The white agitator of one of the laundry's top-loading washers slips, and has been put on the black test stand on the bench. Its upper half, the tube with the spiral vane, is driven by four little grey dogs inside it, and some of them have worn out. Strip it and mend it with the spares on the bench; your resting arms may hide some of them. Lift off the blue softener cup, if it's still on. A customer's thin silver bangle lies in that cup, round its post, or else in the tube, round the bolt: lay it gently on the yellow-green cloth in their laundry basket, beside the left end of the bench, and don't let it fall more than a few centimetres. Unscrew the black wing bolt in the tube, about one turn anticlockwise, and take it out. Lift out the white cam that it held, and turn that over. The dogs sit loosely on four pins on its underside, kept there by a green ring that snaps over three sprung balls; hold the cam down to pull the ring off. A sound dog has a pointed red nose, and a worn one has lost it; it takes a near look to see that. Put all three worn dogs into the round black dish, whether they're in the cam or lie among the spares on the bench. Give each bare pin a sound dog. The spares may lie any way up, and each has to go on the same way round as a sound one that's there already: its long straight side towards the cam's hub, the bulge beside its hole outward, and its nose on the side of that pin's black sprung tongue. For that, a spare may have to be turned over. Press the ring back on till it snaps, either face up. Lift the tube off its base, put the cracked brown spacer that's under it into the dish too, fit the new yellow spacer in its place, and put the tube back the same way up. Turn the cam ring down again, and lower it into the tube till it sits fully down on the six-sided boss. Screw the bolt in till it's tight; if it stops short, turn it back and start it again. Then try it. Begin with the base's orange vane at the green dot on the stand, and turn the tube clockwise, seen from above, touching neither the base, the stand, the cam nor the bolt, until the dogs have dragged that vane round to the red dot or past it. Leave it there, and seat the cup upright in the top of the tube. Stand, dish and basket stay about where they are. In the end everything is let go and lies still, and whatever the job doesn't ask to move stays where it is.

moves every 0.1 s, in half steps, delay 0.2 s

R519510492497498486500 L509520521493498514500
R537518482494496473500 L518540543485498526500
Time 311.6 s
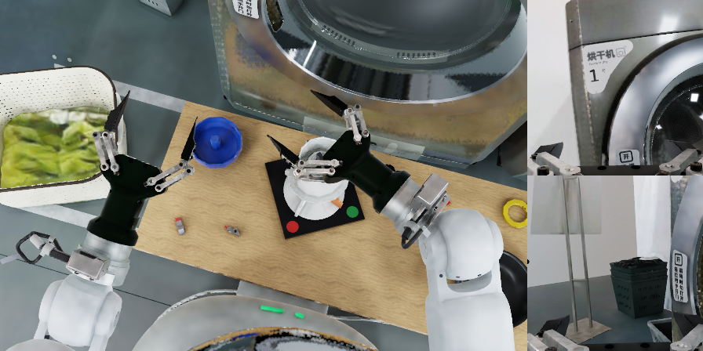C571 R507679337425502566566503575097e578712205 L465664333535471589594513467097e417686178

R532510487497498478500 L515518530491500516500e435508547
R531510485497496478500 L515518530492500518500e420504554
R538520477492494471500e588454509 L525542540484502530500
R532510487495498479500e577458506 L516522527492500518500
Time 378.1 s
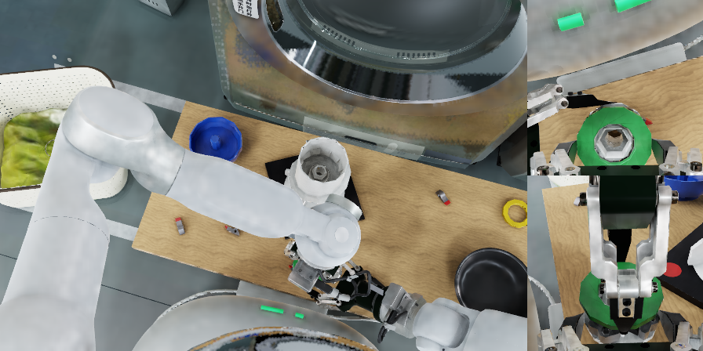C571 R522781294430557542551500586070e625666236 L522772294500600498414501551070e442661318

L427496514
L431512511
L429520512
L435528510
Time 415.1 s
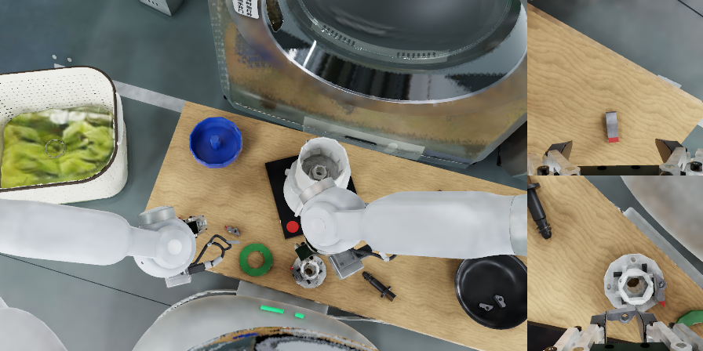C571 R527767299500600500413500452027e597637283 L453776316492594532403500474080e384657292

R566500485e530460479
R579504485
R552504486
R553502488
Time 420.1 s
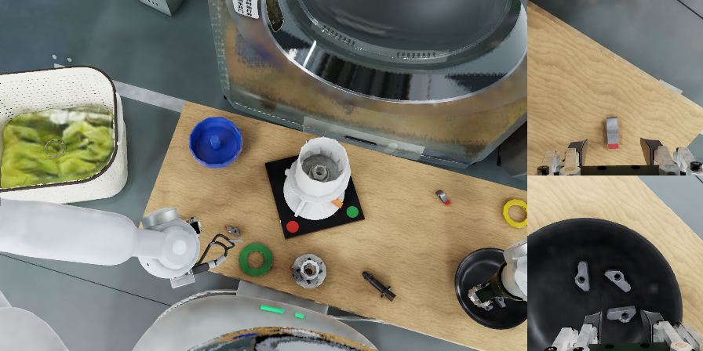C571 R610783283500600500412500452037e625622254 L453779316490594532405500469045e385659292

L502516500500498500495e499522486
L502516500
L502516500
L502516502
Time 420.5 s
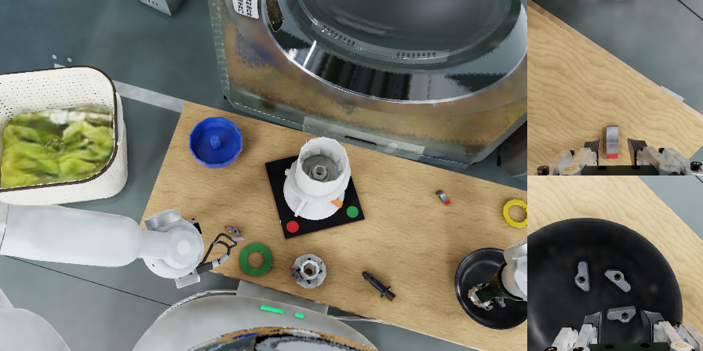C571 R610783283500600500412500452038e625622254 L453783316489594531406500466026e386663291

L500514500
L502508500e497514488
Le497512488
hold
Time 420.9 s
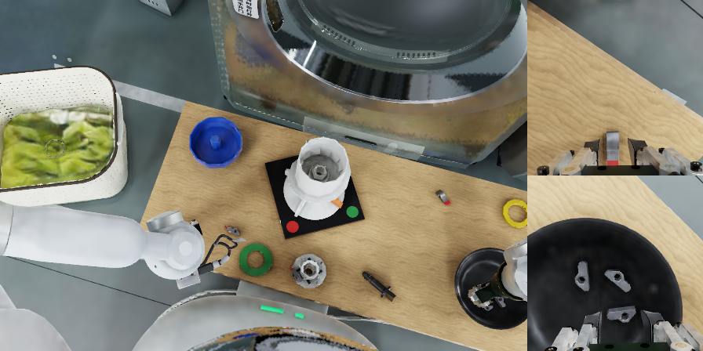C571 R610783283500600500412500452038e625622254 L453785316489594532406500466026e387664291

hold
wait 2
L500500500500500500494
L500500500500500500494
L500500500500500500488
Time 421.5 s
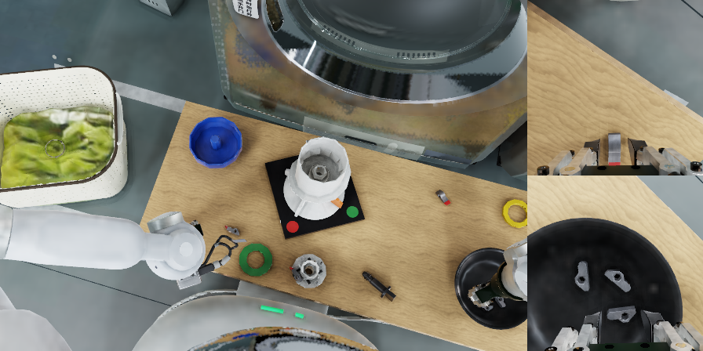C571 R610783283500600500412500452038e625622254 L454786316489594532406500466025e387666290

L500500500500500500488
L500500500500500500490
L500500500500500500492
L500500500500500500493
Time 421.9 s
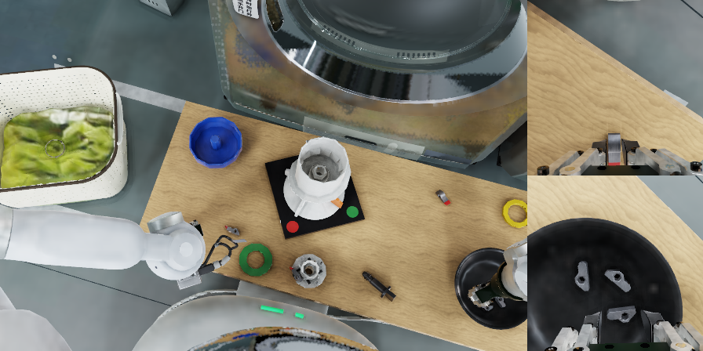C571 R610783283500600500412500452038e625622254 L454786316489594532406500466013e387666290

L500500500500500500495
L500500500500500500495
L500500500500500500504
hold
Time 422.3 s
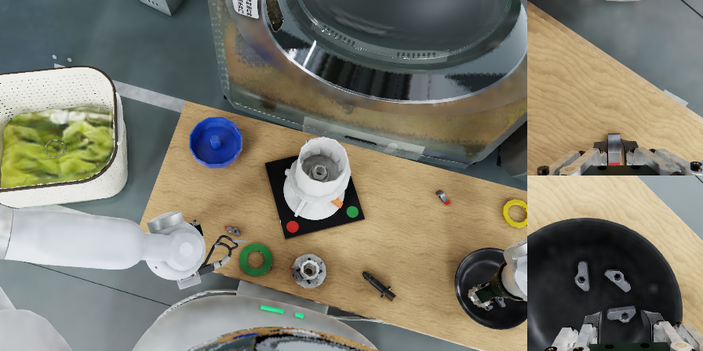C571 R610783283500600500412500452038e625622254 L454786316489594532406500466011e387666290

hold
hold
R500474500 L500480500
R500450500 L500460500
R492448500500504500500 L511454502499502496500
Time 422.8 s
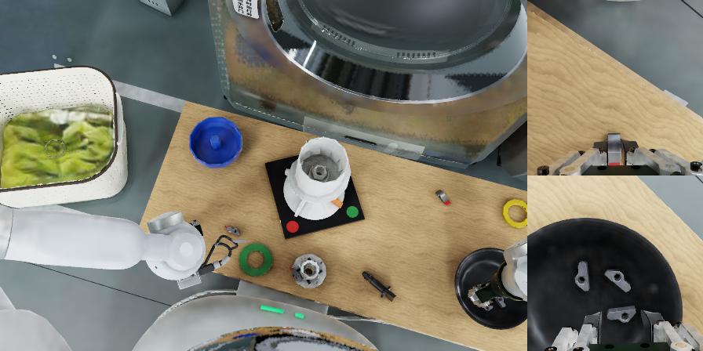C571 R610782283500600500412500452038e625621254 L453785315489594531406500466012e386665290

R482462494498508500500 L518462498496504491500
R463462500498514500500 L525468494493506485500e473480479
R448458507500518500500 L532468495492508483500e473478477
R447462510502516502500 L529474492493508485500
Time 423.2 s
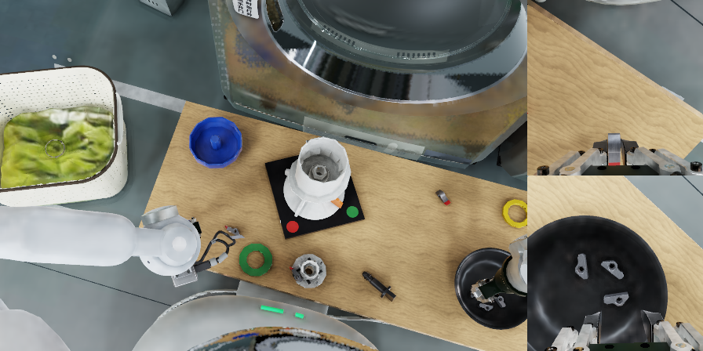C571 R608773284500600499410500455038e626615251 L455778315493595529405502468012e383661288

R442470507500518502500 L529482492492510483500
R434476508500522500500 L534486495491510479500
R425476514500522500500 L532486497491510479500
R448486507500512502500e486494521 L520490500495506487500
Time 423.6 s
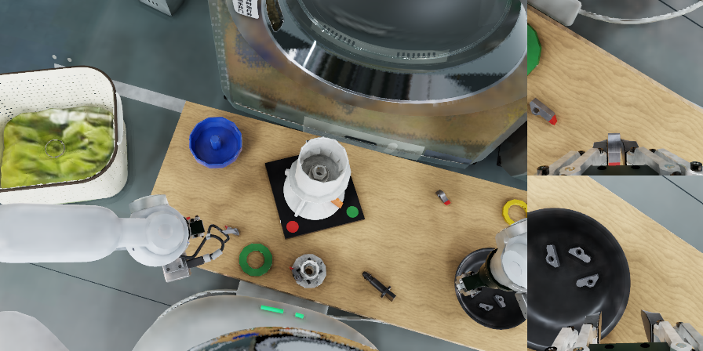C571 R598767286500600500405500469038e626612250 L461774313506597523404512474012e379657285

R451486509500512502500 L520490500497506488500
R442480507498520498500 L531488493494508483500
R425476514500522500500 L531486493491510479500
R447484510500512502500 L518490500495506487500
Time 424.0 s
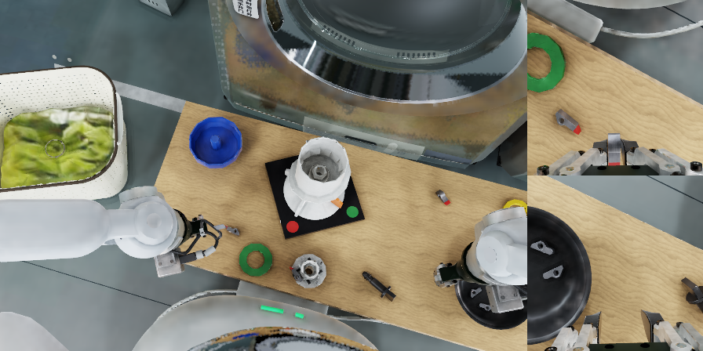C571 R587763287500600499401500483038e623612253 L466772311518597518405522480012e376654283

R451486509500514500500 L519492502497504486500
R442482509500522498500 L532488495494508481500
R425476512500520500500e485510526 L528488496494510481500
R451484509500512502500e493510514 L518492500497506488500
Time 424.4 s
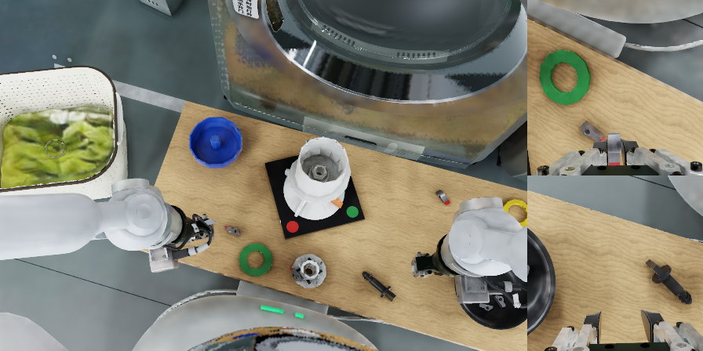C571 R576760290500600499400500498038e621612258 L472770310531594512407533484012e374652281

R449484509502514502500 L518492500497506486500
R441482509500522500500 L529488494494508481500
R424476510500520500500 L528488496494508481500
R451484509500512500500 L518492500497504486500
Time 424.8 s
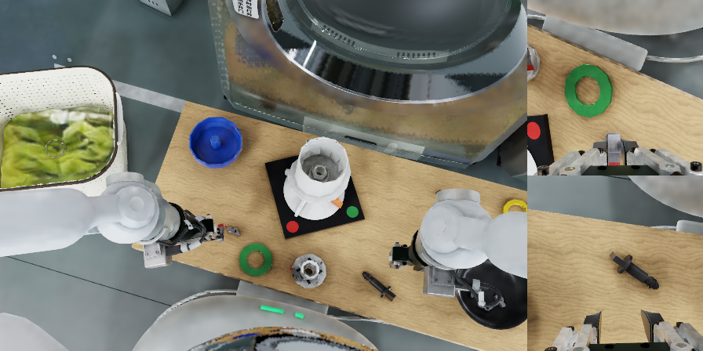C571 R565756292500600500401500512038e618613262 L477768308543590506410543489012e373651280

R450484507500512500500 L518492500497504486500
R442482509500522500500 L527490492496508480500
R427478512500522502500e478520529 L529490494495510479500
R450486507500512500500e485518518 L516496497497506488500
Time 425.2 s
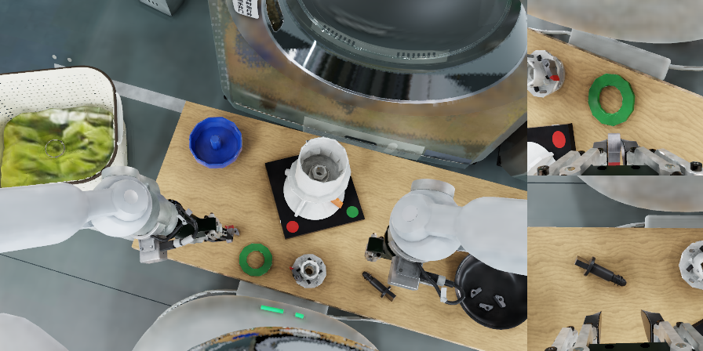C571 R553752294500600500403500526038e613614268 L483766307553584500416553491012e373650280

R451484509500512500500 L518496498497504486500e501512494
R441480511500522500500 L531490491496508480500e503516495
R428476516500524500500 L531490493495508479500
R453484510500514500500 L522492499499504486500
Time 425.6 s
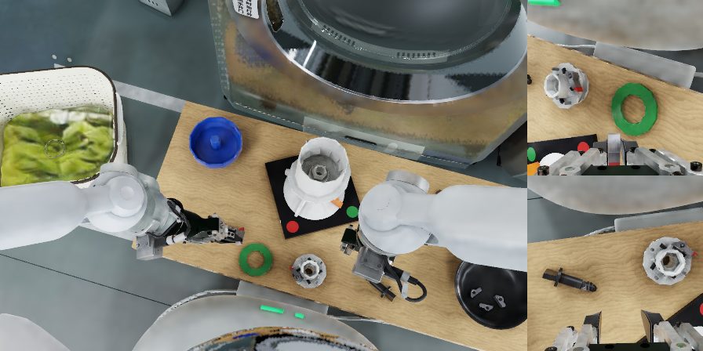C571 R542749295500600499408500539038e609617273 L487764305563577495423563494012e373652279

R453486510502512500500 L518496498499504486500
R443482510500520500500 L529490494498508480500
R427476512500522502500 L531490491495508479500
R453484510500514500500 L520494496497504486500
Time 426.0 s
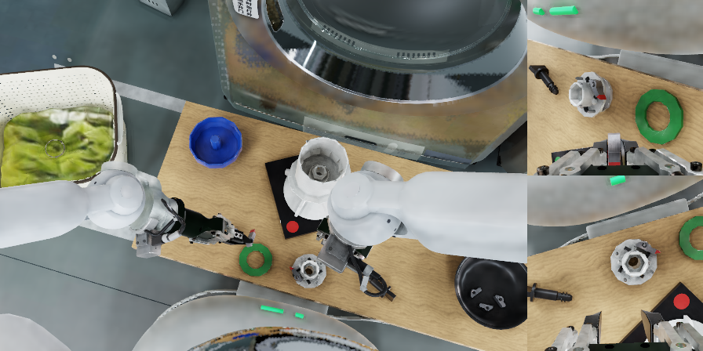C571 R531746298500600500414500552038e603619278 L493762304572568490431572497012e374654280

R480494502e493516508 L525494494498506480500
Re504514499 L543484489497510468500
L546486488497510466500
R504500501 L544488488497508466500
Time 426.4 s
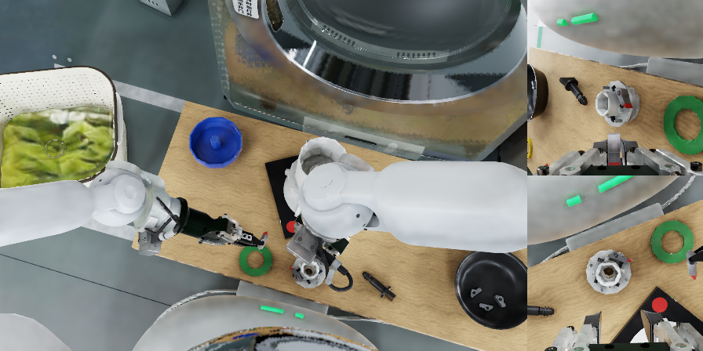C571 R523743299500600499419500558038e599622282 L499759302582555484444583499012e377658281

R504500501 L546488488496508464500
L544490488496508464500
L539492489497506468500
L533496491498504474500
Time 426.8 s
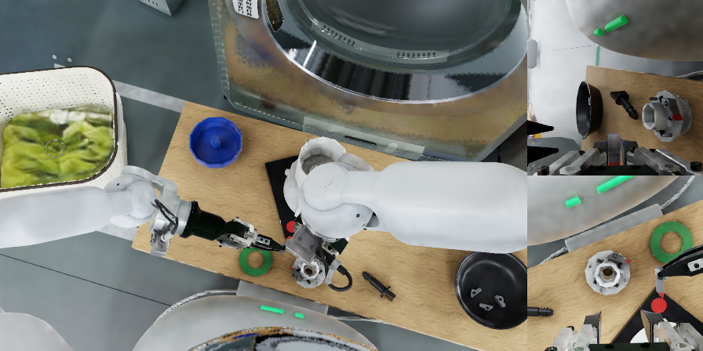C571 R523743299500600499419500558038e599622282 L510755299592531477468595501012e383667284

L527496494498504480500
L514500497498502490500e521512514
L510498498500500492500
L514494499501500487500
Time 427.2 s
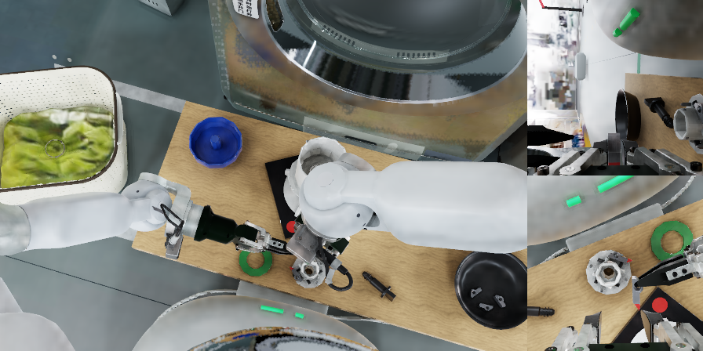C571 R523743299500600499419500558038e599622282 L516753297595514473485599500012e391675286

L520494496499502488500
L513498495498502490500
L511496495500502490500
L513498495500502490500
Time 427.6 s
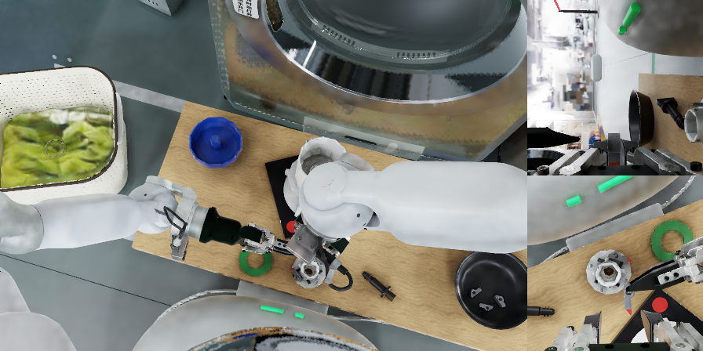C571 R523743299500600499419500558038e599622282 L519752297596507473493600500012e394678287

L511498495500500490500
L505500497
Le506496509
Le505494511
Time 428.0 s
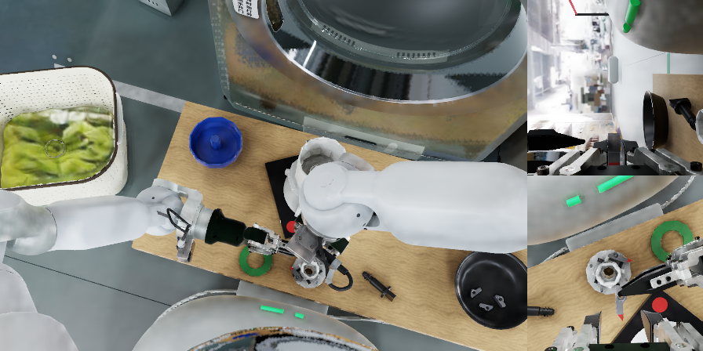C571 R523743299500600499419500558038e599622282 L521751296596500472500600500012e398681288

hold
L502496502
L502496502
L502498502
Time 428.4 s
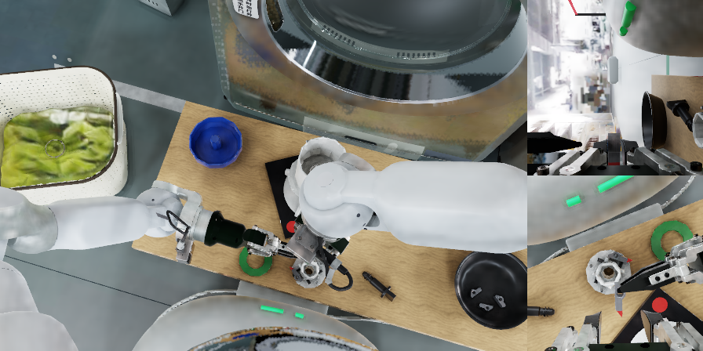C571 R523743299500600499419500558038e599622282 L521751295596500472500600500012e398681289

hold
hold
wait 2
R502512500500500500485
R504526501500500500485
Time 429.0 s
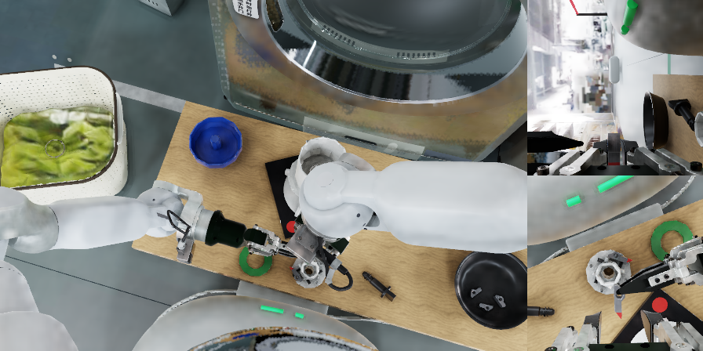C571 R523743299500600499419500558038e599623282 L522751296596500472500600500012e398681289

R504530499500500500489
R502526498
R500520498
R500512500
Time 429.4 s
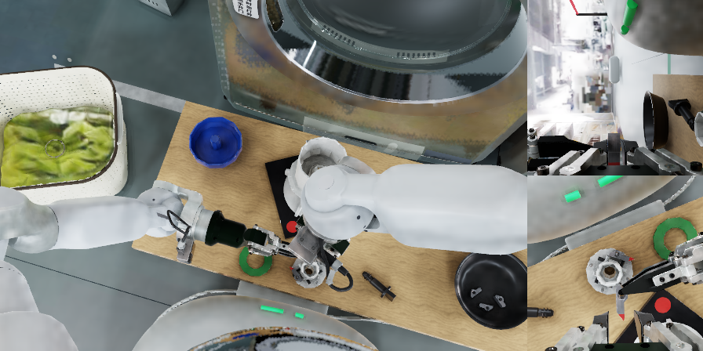C571 R524747299500600499419500559023e599625282 L522751296596500472500600500012e398681289

R498512500
R498514498
R498516498
R498516498e502520500
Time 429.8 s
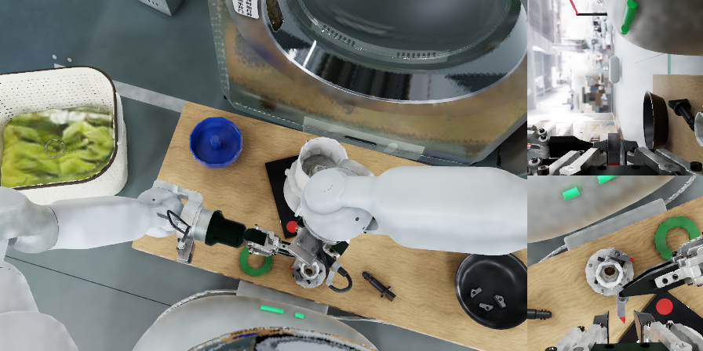C571 R524750299500600500419500559023e599627282 L522751296596500472500600500012e398681289

R498512498e504518499
R498504498
hold
hold
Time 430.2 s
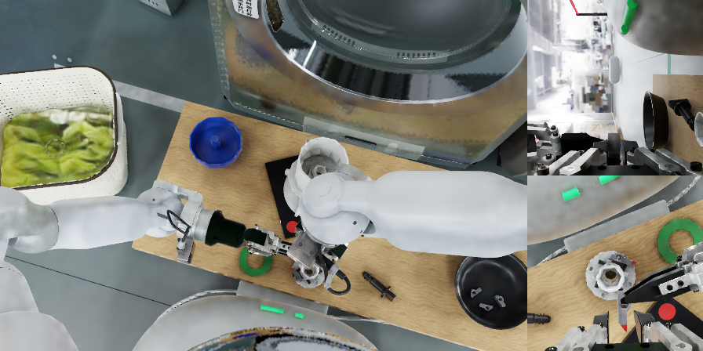C571 R524753299500600499419500558023e599629282 L522751296596500472500600500012e398681289

hold
R500500500500500500494
R500500500500500500494
R500500500500500500488
R500500500500500500490
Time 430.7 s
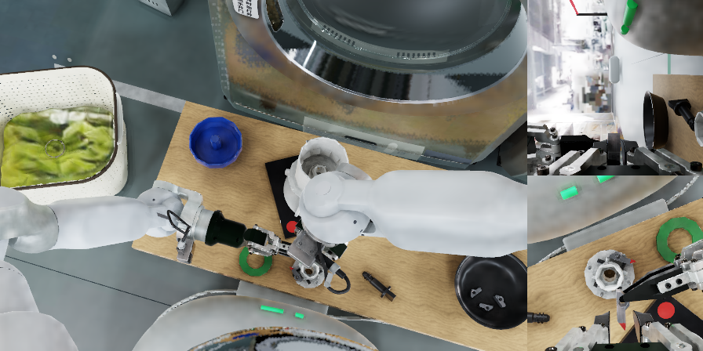C571 R524753299500600499419500558020e599629282 L522751296596500472500600500012e398681289

R500500500500500500492
R500500500500500500494
R500500500500500500495
R500500500500500500495
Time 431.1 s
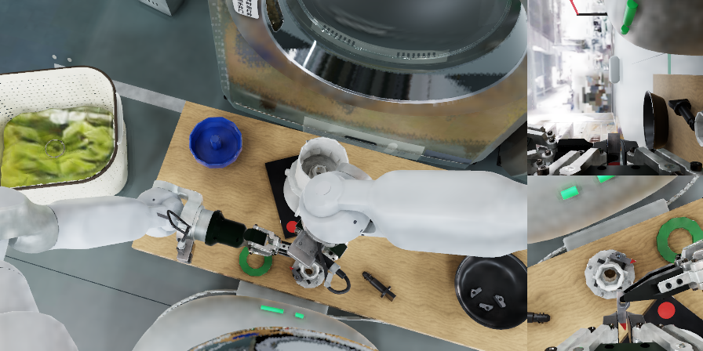C571 R524753299500600499419500558008e599629282 L522751296596500472500600500012e398681289

R500500500500500500495
R500500500500500500504
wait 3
R500500500500500500490 L500500500500500500520
L500500500500500500520
L500500500500500500516
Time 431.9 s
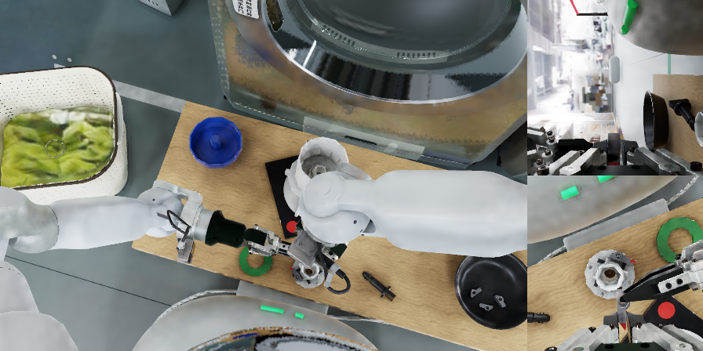C571 R524753299500600499419500558007e599629282 L522751296596500472500600500013e398681289

L500500500500500500505
hold
hold
hold
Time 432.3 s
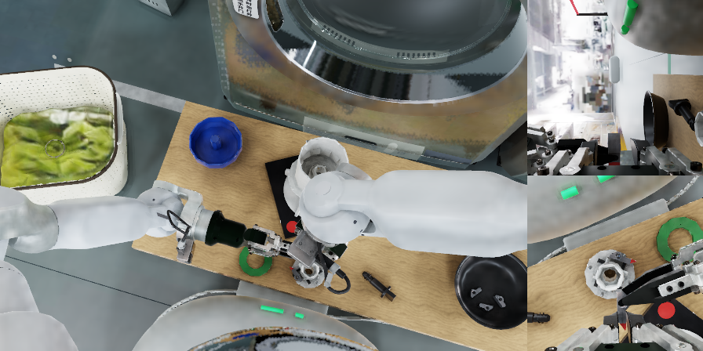C571 R524753299500600499419500558007e599630282 L522751296596500472500600500031e398680289

R498516500500510500494 L471500508
R497532503500520500494 L442500517
R495538503500524500494 L423506523
R495522503500514500494 L452504515
R493530504500520502494 L456506514505500505500
R491546506500532502494 L442504517511502506500
